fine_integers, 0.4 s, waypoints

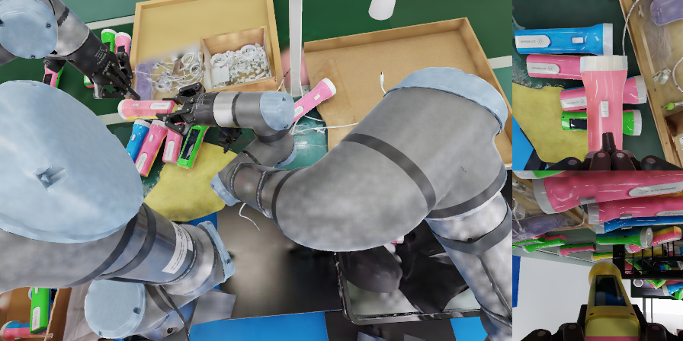R 421 404 166, 1 97 -26, -100 1 0, 42. L 423 470 202, 0 -26 -97, 100 -1 0, 0. Camera 77 -1 776, 35 21 -91, 26 -96 -12
42119,40356,16625,-13913,14082,10640,4169,42254,47018,20188,20991,20685,-2745,0

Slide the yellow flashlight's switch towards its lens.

42119,40356,16625,-13915,14090,10637,1338,42074,46855,18535,20992,20685,-2736,5
